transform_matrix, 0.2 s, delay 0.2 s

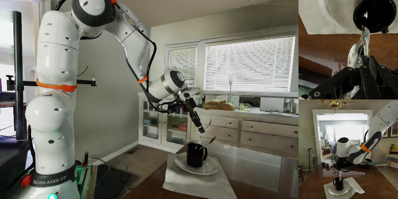R 605 73 206, 42 -27 -87, 52 86 -2, 10. Camera 173 -535 410, 26 96 -8, 97 -26 2
matrix: -0.747 0.516 0.419 0.605 0.440 0.856 -0.271 0.073 -0.499 -0.018 -0.867 0.206; gripper: 0.010

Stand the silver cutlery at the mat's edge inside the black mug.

matrix: -0.741 0.522 0.423 0.600 0.448 0.853 -0.268 0.073 -0.501 -0.009 -0.866 0.160; gripper: 0.000
